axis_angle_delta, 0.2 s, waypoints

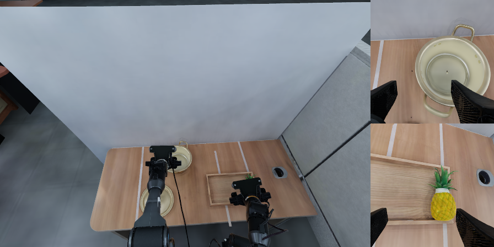R 197 -224 121, 55 -20 -81, 3 -96 26, 92. L 361 152 142, 60 -2 -80, -2 -100 1, 74. Camera -72 59 936, 65 -1 -76, -3 -100 -1

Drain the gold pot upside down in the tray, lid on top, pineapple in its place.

right position: 0.7 -3.6 -1.0; rotation: -0.01 0.97 0.25 12.6
left position: 6.0 -4.1 -0.3; rotation: -0.06 -0.43 -0.90 7.5; gripper: 8.3
